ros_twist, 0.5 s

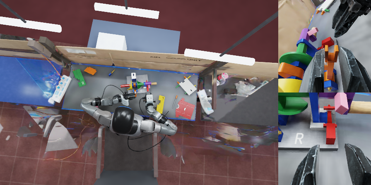R 239 -122 50, 84 21 -51, 25 -97 2, 29. L 203 -16 95, 38 -90 -22, -79 -20 -58, 16. Camera 55 -72 1270, 15 2 -99, 15 -99 0

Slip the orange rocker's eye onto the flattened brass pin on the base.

right_twist: {linear: {x: 0.000, y: 0.000, z: 0.000}, angular: {x: 0.00, y: 0.00, z: 0.00}}
right_gripper: {position: 0.030}
left_twist: {linear: {x: 0.043, y: 0.007, z: 0.028}, angular: {x: -0.17, y: 0.61, z: -0.01}}
left_gripper: {position: 0.000}
